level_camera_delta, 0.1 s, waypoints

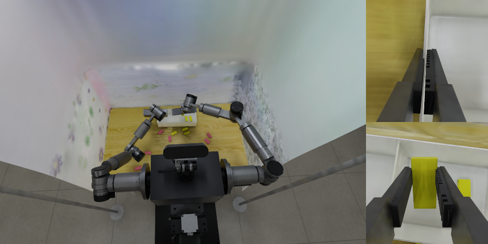R -6 1219 737, -8 87 49, 99 0 16, 19. L -193 1277 729, -3 94 34, 100 2 3, 2. Camera 1338, 0 88 47, 100 0 0

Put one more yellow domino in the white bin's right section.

R498520504500500500481 L500500499499499501498
